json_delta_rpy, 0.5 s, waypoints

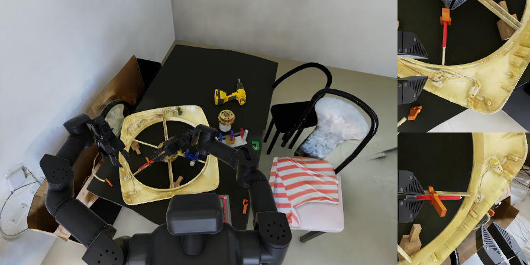R 498 209 92, -9 73 -68, 68 54 49, 6. L 447 355 150, -19 -16 -97, -65 76 0, 29. Camera -105 -22 1185, 57 -1 -82, -4 -100 -2

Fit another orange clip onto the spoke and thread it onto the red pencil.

{"right": {"position": {"x": 0.3, "y": 0.0, "z": 0.1}, "grip": 0.00}, "left": {"position": {"x": -38.3, "y": 94.8, "z": -22.1}, "rotation": {"roll": 2.4, "pitch": -2.3, "yaw": 1.2}, "grip": 0.28}}
